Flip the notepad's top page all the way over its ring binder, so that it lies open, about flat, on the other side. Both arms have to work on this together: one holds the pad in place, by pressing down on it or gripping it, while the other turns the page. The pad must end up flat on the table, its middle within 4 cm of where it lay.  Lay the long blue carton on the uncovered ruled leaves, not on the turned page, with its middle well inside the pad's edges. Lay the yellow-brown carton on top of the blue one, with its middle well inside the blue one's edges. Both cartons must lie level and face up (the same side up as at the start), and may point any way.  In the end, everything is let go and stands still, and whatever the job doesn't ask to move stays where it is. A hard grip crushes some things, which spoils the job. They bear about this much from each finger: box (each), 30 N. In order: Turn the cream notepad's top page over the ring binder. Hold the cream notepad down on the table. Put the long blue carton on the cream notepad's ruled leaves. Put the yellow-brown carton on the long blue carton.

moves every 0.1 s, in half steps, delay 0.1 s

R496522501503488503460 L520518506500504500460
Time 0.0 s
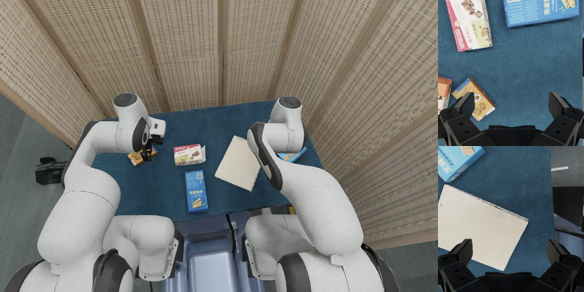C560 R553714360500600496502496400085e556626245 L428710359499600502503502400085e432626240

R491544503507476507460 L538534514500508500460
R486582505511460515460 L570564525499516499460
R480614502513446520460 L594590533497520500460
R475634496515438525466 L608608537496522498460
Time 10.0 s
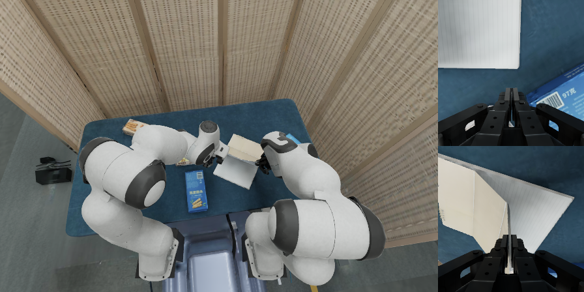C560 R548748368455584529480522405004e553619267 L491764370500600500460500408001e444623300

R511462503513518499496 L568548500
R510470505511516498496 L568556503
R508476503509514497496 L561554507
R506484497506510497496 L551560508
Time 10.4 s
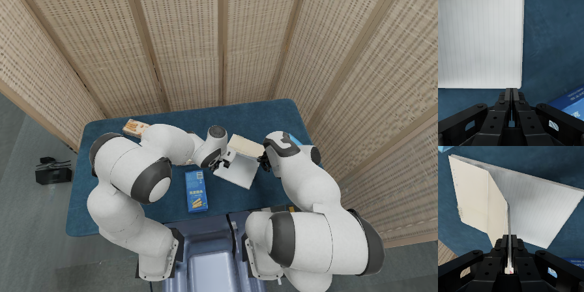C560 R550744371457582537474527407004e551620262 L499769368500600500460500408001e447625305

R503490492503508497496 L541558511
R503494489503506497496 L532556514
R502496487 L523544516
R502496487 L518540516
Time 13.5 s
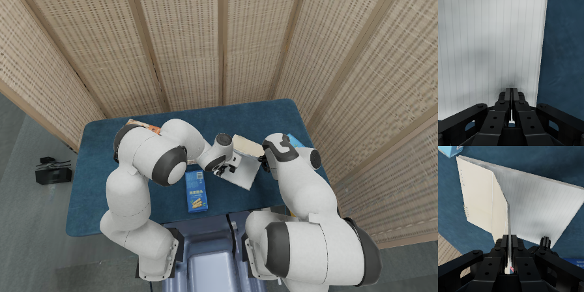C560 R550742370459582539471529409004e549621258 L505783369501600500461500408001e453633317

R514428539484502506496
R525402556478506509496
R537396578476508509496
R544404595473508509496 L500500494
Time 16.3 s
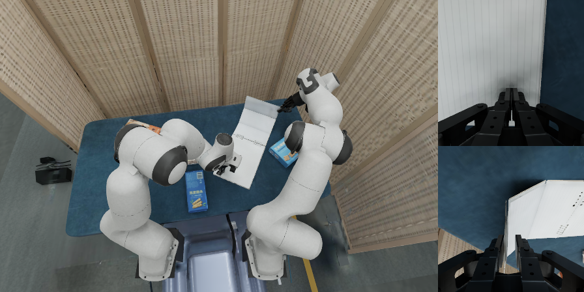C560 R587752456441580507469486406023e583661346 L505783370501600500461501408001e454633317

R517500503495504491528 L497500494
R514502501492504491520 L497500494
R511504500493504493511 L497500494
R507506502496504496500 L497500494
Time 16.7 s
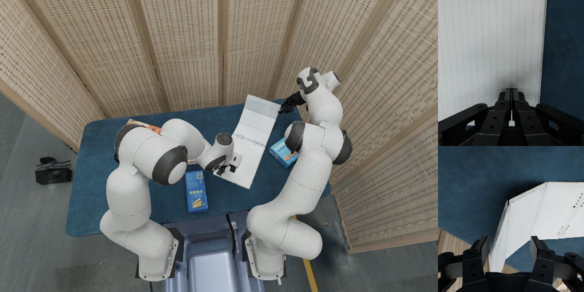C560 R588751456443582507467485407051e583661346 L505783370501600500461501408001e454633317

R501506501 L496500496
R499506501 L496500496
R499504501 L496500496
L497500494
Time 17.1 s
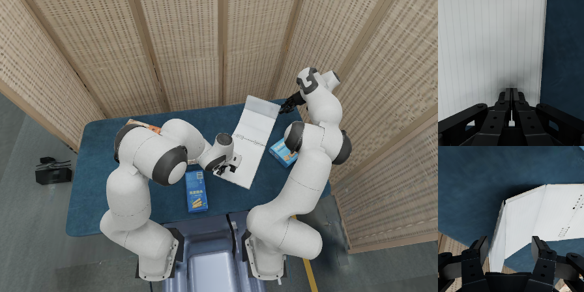C560 R589752456443582506466484407051e583662346 L505783370501600500461501408001e454633317

L496500496
L497500494
L496500496
R506490500 L496500496
R508482500 L496500496
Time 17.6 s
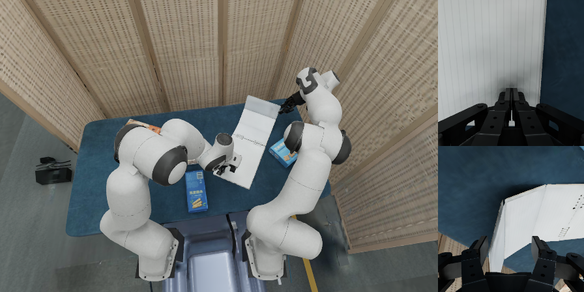C560 R588752457444582506466484407051e583662346 L505783370501600500461501408001e454633317

R518458499 L496500496
R524438497 L496500496
R520444492 L496500496
R512456486 L496500496
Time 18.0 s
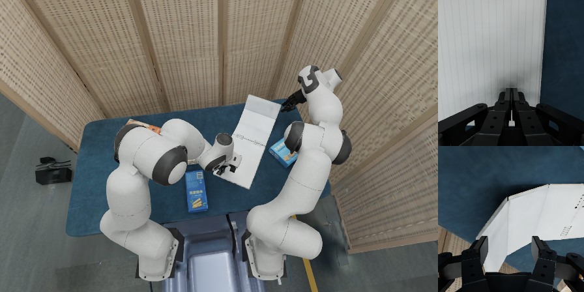C560 R591747458445583508465486407051e583662346 L505783370501600500461501408001e454633317

R505474485 L496500496
R498486483 L497500494
R495490483 L496500496
R496490484 L496500496
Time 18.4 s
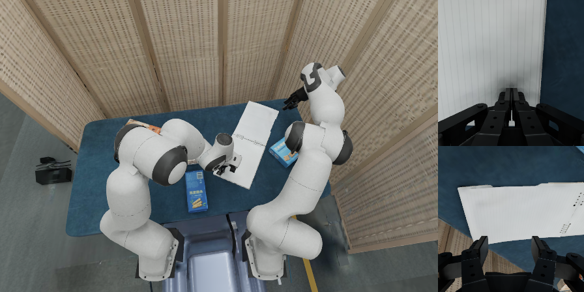C560 R592745458445583508466486407051e584661346 L505783370501600500461501408001e454633317

R498490486 L496500496
R499490487 L496500496
R499492493 L496500496
R497496494 L496500496
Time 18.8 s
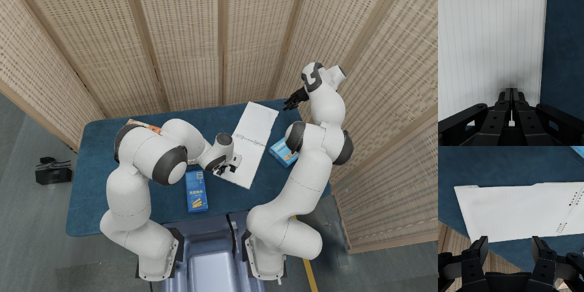C560 R593744457444583507466484407051e584661345 L505783370501600500461501408001e454633317

R496500496 L496500496
R494502497 L496500496
R494504497 L496500496
L496500496
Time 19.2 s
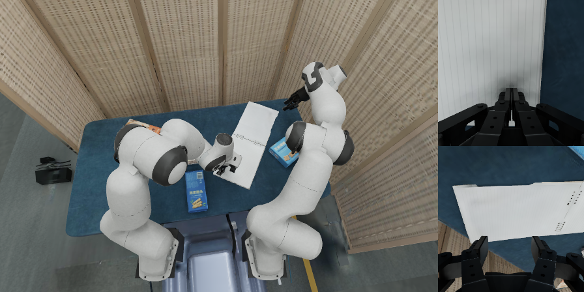C560 R592744456444582506466484407051e584660345 L505783370501600500461501408001e454633317

L496500496
R503500503 L496500496
R504500504 L496500496
R504500504 L496500496
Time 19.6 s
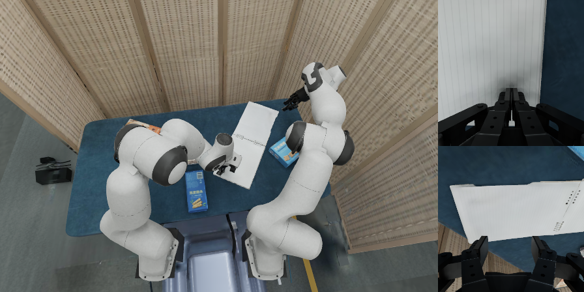C560 R592744456443582506466484407051e584660345 L505783370501600500461501408001e454633317

R501502504 L496500496
R501502504 L496500496
R501502504 L496500496
L496500496
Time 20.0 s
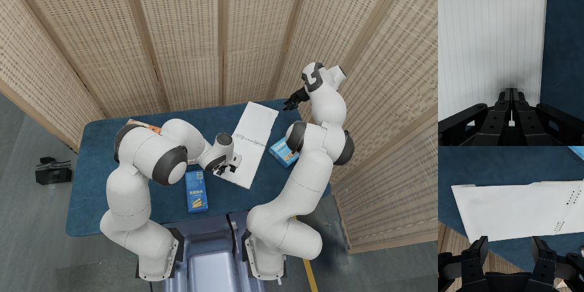C560 R592744456444582506466484407051e584660345 L505783370501600500461501408001e454633317

L496500496
L496500496
R500496500 L497488497
R500492500 L500476500
R478494477500496497492 L499460499497498500540
R457498453500492497492 L497446497494494497540
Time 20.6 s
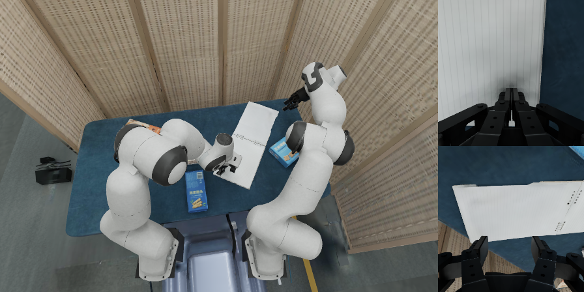C560 R592744456444582507466484407049e583658344 L506783369501600499462500408004e453632317

R423504416499486496494 L483424497493488495539
R395506384500482494500 L469406499492484494529
R381508362502480493500 L451400491492482494520
R376508348502478493500 L438400483493482493511
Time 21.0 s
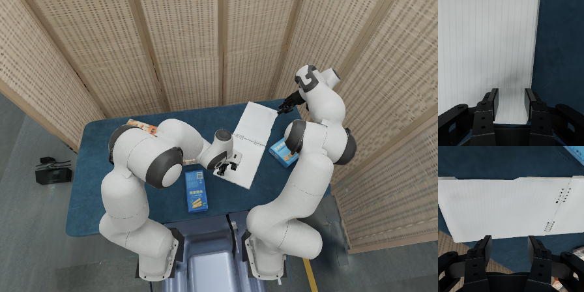C560 R579746446445583502472484405042e578649338 L505775367504600493469495405041e450629312

R379508340502480493500 L427410472493482493500
R382508340502480493500 L424420465493482493500
R386508341505480493500 L419430460492480494500
R386508347505482493500 L418438459492480494500
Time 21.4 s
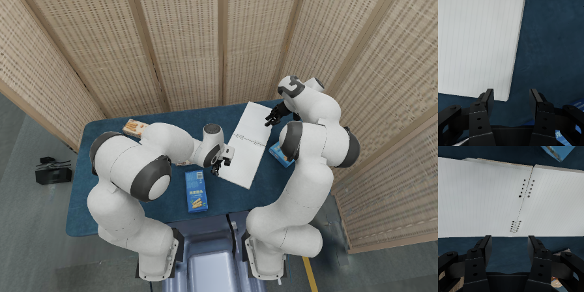C560 R560748425448585495482483403042e569635327 L496767362509599487479490403042e445624302

R387506351506482495500 L417444457493480493500
R387506357507482496500 L417450457493480493500
R386506363507484496500 L417454457493480493500
R385506367506484497500 L415458459493480493500
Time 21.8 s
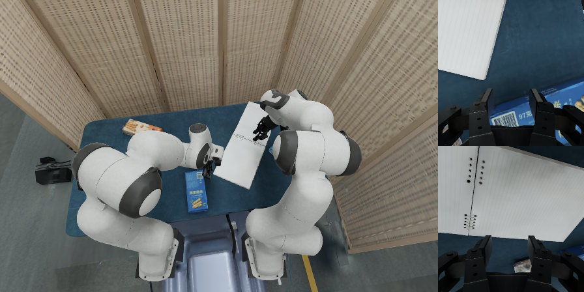C560 R543752403452587489492483402042e561627315 L486763355513597482489484402042e441620292

R385506370507484499500 L415462459493480490500
R385506372507484499500 L418466459493480490500
R387508375507484499500 L418472459493480490500
R386508377507484499500 L420476457493480490500
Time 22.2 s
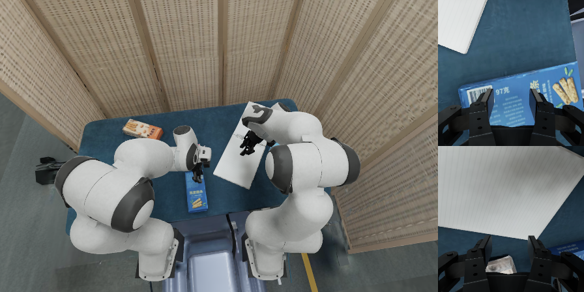C560 R525755383456588485501483401042e555622303 L474762349518596478499478403042e438619284

R386510380507484499500 L422482457493480487500
R383512382507484499500 L425486457493480487500
R383516385507484499500 L427492459493480487500
R381520386507484499500 L429498462493480487500
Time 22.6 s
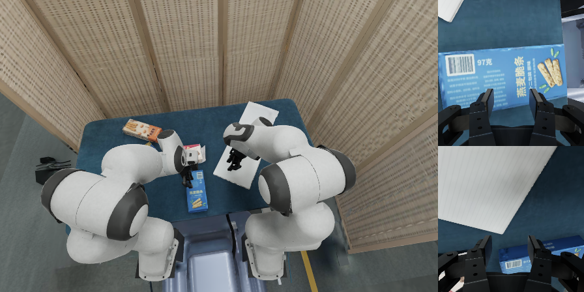C560 R508760363460590481510484402042e549620294 L463763342524594475509472404042e435618279

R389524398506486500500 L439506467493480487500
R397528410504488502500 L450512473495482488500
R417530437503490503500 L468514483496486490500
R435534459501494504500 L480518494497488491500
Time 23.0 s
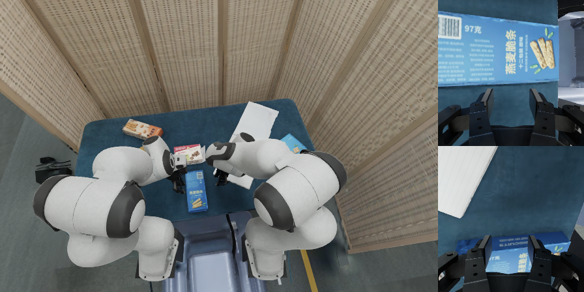C560 R495765346465591480518485403042e545619290 L454766336530591472517467407042e433618278

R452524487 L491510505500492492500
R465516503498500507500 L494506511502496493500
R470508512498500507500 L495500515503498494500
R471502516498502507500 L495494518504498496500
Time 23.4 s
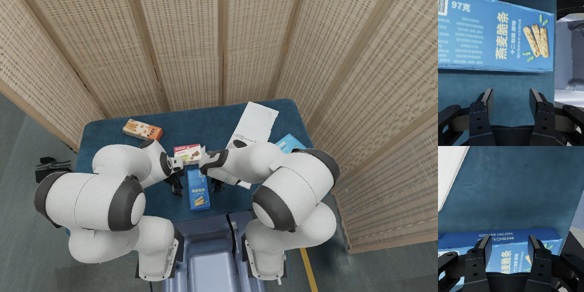C560 R493769342467592480520486403042e543620291 L454768334532590471519464409042e433618281

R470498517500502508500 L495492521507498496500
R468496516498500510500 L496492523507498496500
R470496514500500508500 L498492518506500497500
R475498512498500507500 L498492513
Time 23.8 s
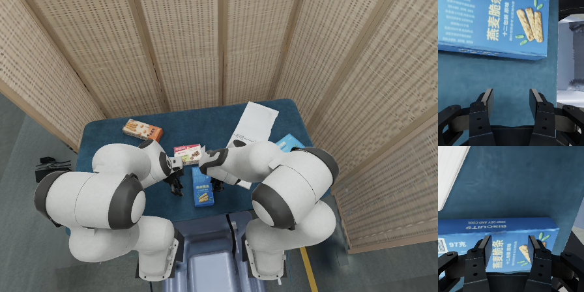C560 R491769343465591480520486403042e543620292 L453768335533590473519465408042e433618281

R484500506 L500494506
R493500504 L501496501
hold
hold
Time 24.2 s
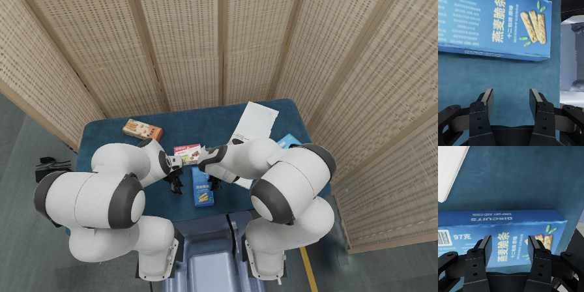C560 R489769344463591479520486403042e543621295 L453768337534590474518466408042e433618281

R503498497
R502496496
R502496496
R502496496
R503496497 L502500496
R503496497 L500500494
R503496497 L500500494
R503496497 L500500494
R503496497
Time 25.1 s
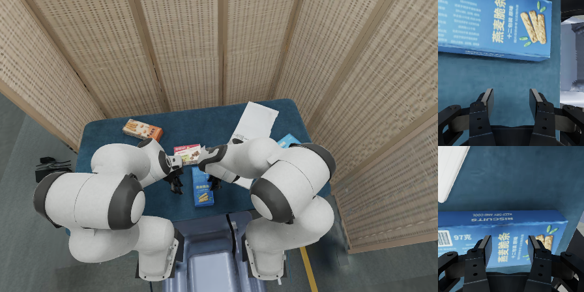C560 R489769344463591479520486403042e543621295 L453768336534590474518466408042e433618281

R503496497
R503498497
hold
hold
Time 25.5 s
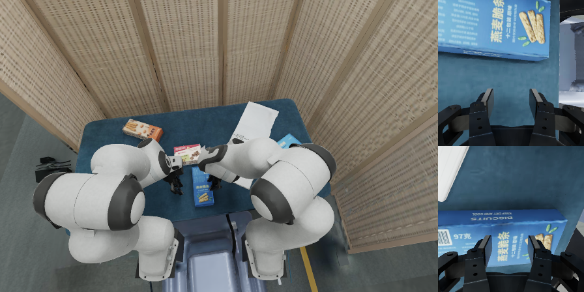C560 R489768344463590479520486403042e543620295 L453767336534590474518466408042e433618280

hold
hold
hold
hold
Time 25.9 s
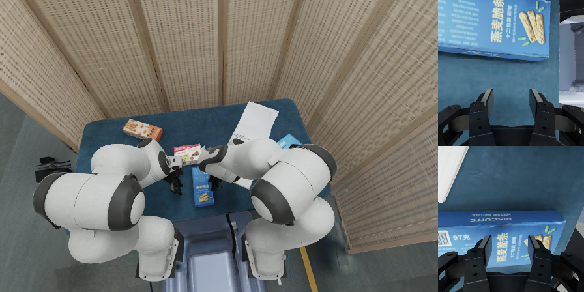C560 R489768344463591479520486403042e543620294 L453767336534590474518466408042e433618280

hold
R512490513500502500500 L512492513
R525482524 L524484529500502500500
R542488537500506500500 L539488545500504500500
R555498545499506499500 L550498557500506500500
R548518537 L543518547
R535534523499502499500 L533538532
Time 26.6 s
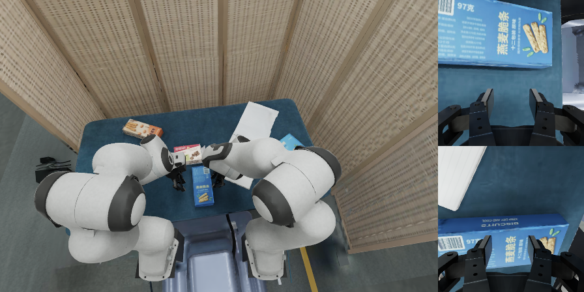C560 R495767349461590482515487402042e544620294 L458765341533591474515468406042e433618282

R518552511 L520558522
R508568506 L511572517
R503576509 L509576516
R498580510 L511576515
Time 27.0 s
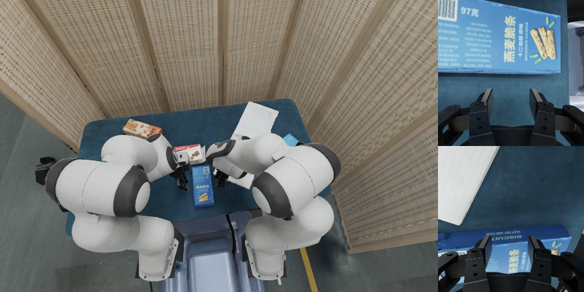C560 R498772349462590481515486402042e545621299 L459771342533590473515466407042e435620291

R491568514 L512566516
R488556517 L512554516
R480542516 L516538518
R474530516 L520526519
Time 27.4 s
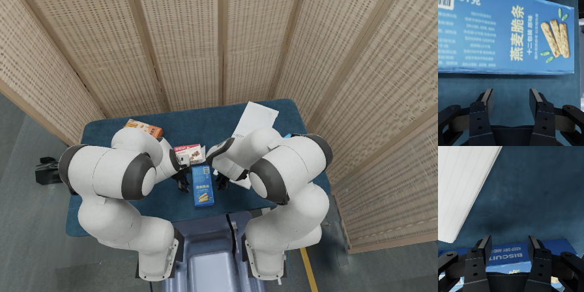C560 R498778348462590480515485402042e544624306 L460778342533590472515465407042e436621299

R468522513 L526520519
R464518511 L529516520
R463518510 L532516520
R463518510 L533516518
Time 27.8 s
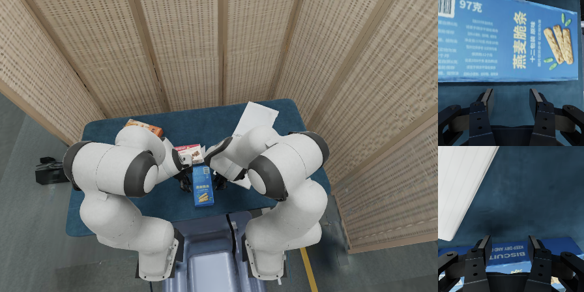C560 R495779348461590480516485402042e543624308 L463778343533590472514466407042e436622301

R470518512 L526516517
R478520512 L518516513
R482518513 L515516513
R482518513 L514516515
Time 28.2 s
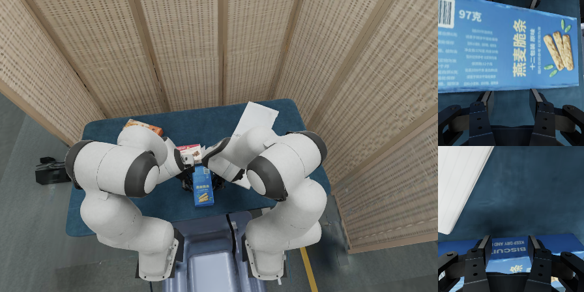C560 R493779348461590480517486403042e542625309 L464778343533590472513466407042e437622302

R482518513 L514516515
R482518513 L514516515
R483516511 L514514512
R484512506 L512512510
R484508504 L514508509
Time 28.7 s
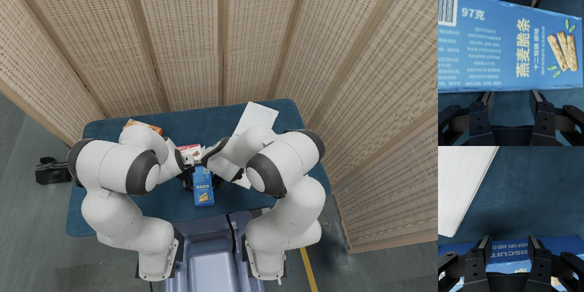C560 R493781349462591481516486402042e542626311 L465779344533590472515466407042e437623303

R486504502 L514506509
R486500499 L512504508
R487498498 L512504508
R487498498 L512504508
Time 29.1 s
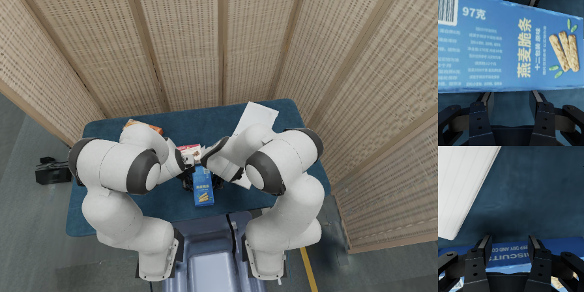C560 R493781350462591481515486402042e542626312 L465780344533590472515466407042e437623303

R487498498 L512504508
R487496498 L512502508
R486496499 L512502508
R485490498 L514496509
R483484499 L515490508
R483462499 L517468509
R482438498 L517444509
R500412511 L535418523
R519388521 L554396532
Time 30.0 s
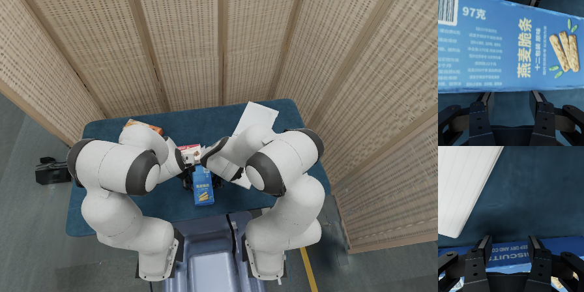C560 R493780351463591482514487402042e542625310 L465778345532591473516467407042e437622301

R543396531 L575402543
R559410538 L590420550
R569432539 L597440552
R549454520 L577464533494504500500
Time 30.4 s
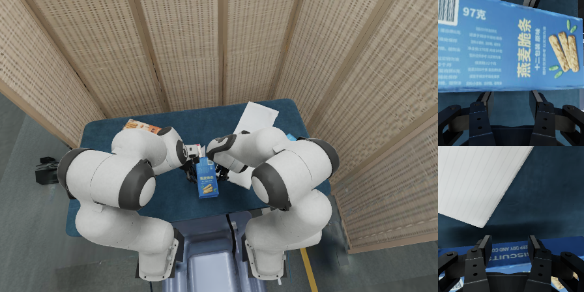C560 R501768359462591484515488402042e546622301 L473766354533591475516469406042e437620294

R546466523494498500500 L575478534493504498500
R546472529494496500500 L574488538493504498500
R554472540494496503500 L583492548493504498500
R538474530494498503500 L571496538494504500500
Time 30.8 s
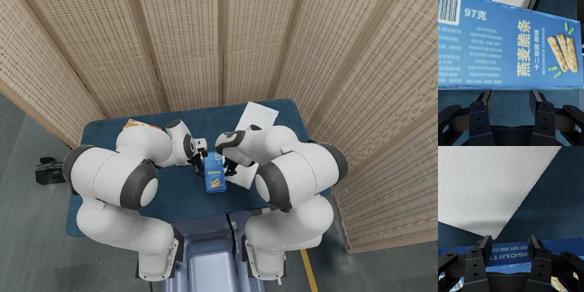C560 R510766365463592484514488402042e549621300 L482763360533591475516469406042e439621297

R544478533494498503500 L575498543494504500500
R547484536494496503500 L579500544494502500500
R554486543493494504500 L587500553494502500500
R537490531493494504500 L573500541494502500500
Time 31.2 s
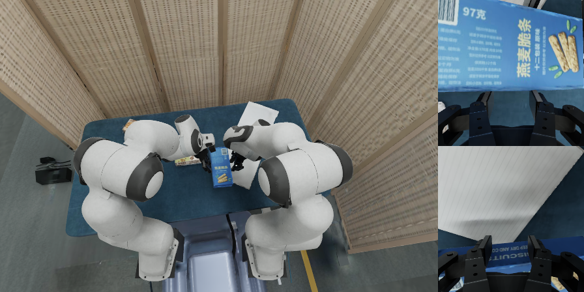C560 R519764372464592485512489401042e551621302 L491762366533591475515469406042e441623303

R541492536493494504500 L575502545494502500500
R544496538493492504500 L580504548493502498500
R552496544494492505500 L590504556494502500500
R537496531494492505500 L573502544494502500500
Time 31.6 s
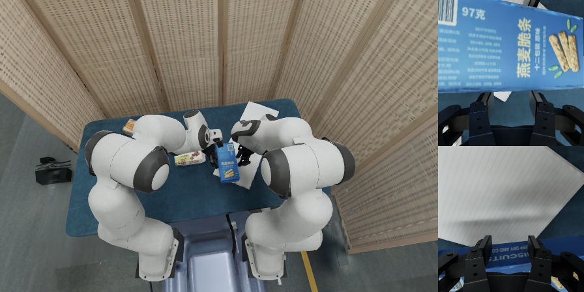C560 R527764379464592485512488401042e554623306 L499763373533591474515468406042e444626310

R541502533493494507500 L578508545
R544508536493494504500 L580514548494502500500
R548510540493492504500 L584516553
R537506531493492504500 L573514544
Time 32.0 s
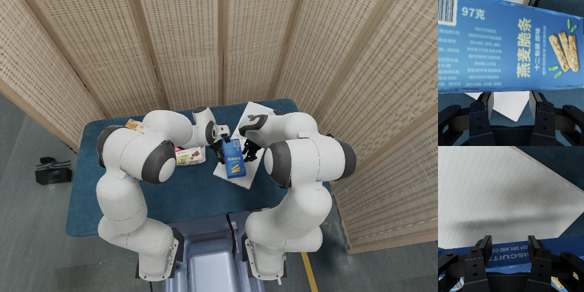C560 R536766385464592485512488401042e557625312 L508765380532591474515468407042e447631316

R526518522493492507500 L562524535
R515524513494494505500 L551530526
R507528507494492505500 L544532522
R504526504493492504500 L543530520
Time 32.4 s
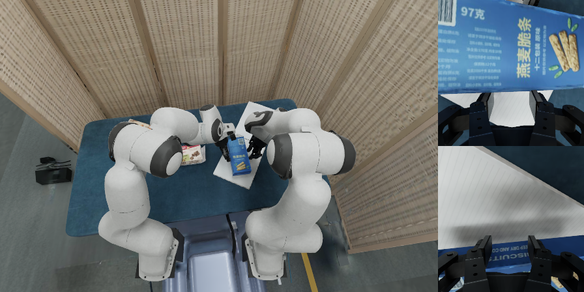C560 R541770390463592484512488402042e559628317 L513769384532591473515467407042e449635323

R501520504496494504500 L539522518
R496516501497494503500 L535518517
R493512498497494503500 L531516513
R489512497497494503500 L526514511
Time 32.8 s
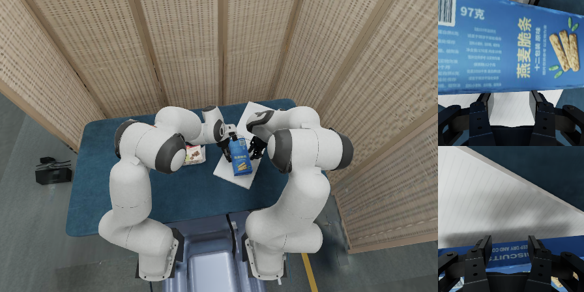C560 R543774391463591483513486402042e560630321 L515773385532590471515465407042e451638326

R490512495497494503500 L525514509
R489514494499494501500 L525514509
R489510494 L525510509
R489504494 L524504511
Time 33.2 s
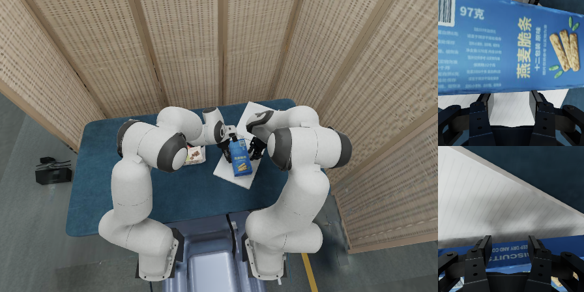C560 R543776391463591482513486402042e561631323 L515776385532590471515465408042e451640328

R486498494 L524498511
R486494494 L524494511
R486492494 L522492509
R486492494 L521492511
R485492492 L519492509
R485492492 L519492509
R485492492497494503500 L519492509
R485492492 L519492509
R485492492497494503500 L519492509
R485494492497494503500 L521492508
R485494492497494503500 L521492508
R486494491497494503500 L521492508
R486494491497494503500 L521492508
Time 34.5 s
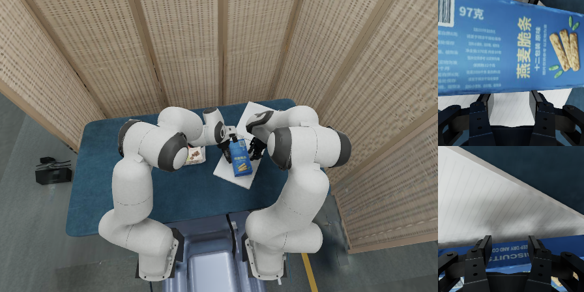C560 R543777391463591482513486402042e561632324 L515777385532590471515465408042e452641328

R486504488497494503500 L522498507
R488516487497494503500 L523504504
R488522487 L523510504
R489524488 L524514505
R497514491 L515506505
R504502496 L504498504
